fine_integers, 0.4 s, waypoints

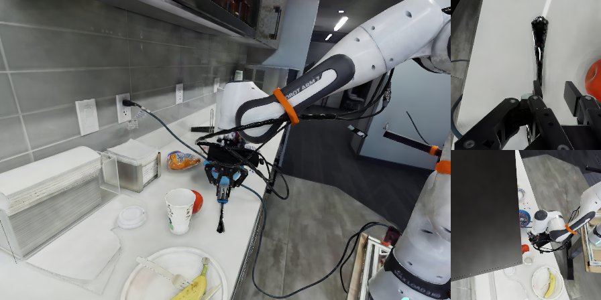R 519 146 94, -2 6 -100, 83 56 1, 32. Camera 198 637 500, 51 -76 -40, -80 -60 11
51862,14560,9396,-14443,-27361,-624,3212

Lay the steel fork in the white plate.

51812,14057,8392,-14239,-27812,-132,3189
